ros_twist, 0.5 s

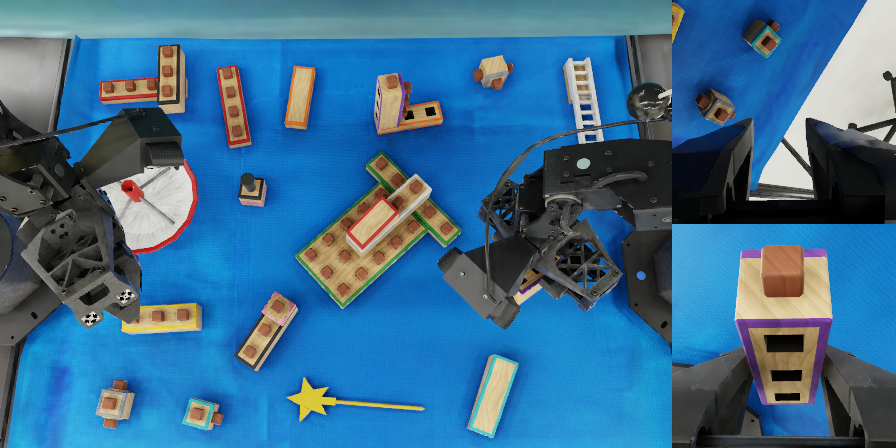R -15 -221 113, -16 -16 -97, 74 63 -22, 31. L -75 201 246, -40 -28 -87, -70 -52 49, 27. Camera -174 -5 791, 30 2 -95, 2 -100 -2

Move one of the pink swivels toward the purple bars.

right_twist: {linear: {x: 0.034, y: 0.075, z: 0.022}, angular: {x: 0.44, y: 0.48, z: -0.14}}
right_gripper: {position: 0.000}
left_twist: {linear: {x: 0.000, y: 0.000, z: 0.000}, angular: {x: 0.00, y: 0.00, z: 0.00}}
left_gripper: {position: 0.027}
